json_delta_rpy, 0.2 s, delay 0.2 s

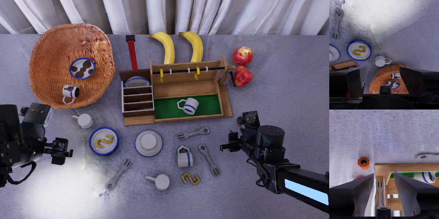R 382 -248 56, 69 9 -72, -9 100 4, 34. L 341 289 200, 35 -2 -94, 22 97 7, 62. Camera 156 18 804, 40 -5 -92, -9 -100 1

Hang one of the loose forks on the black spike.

{"right": {"position": {"x": -11.8, "y": 22.7, "z": 4.9}, "rotation": {"roll": -2.6, "pitch": 13.9, "yaw": 3.8}, "grip": 0.35}, "left": {"grip": 0.75}}
